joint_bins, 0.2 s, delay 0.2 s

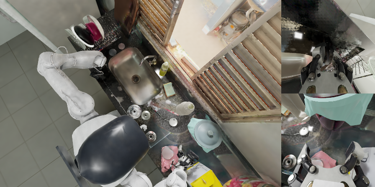R joints -120 -62 122 -133 -45 -15 50, 354 -347 136, 79 22 -58, 26 -97 -1, 120. L joints 20 7 14 -103 171 -38 43, 195 592 16, -8 28 -96, -49 82 28, 13. Camera 201 4 1222, 11 15 -98, 81 -59 0

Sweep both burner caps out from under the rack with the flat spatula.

128 128 128 128 128 128 128 255 119 135 133 112 89 109 108 0
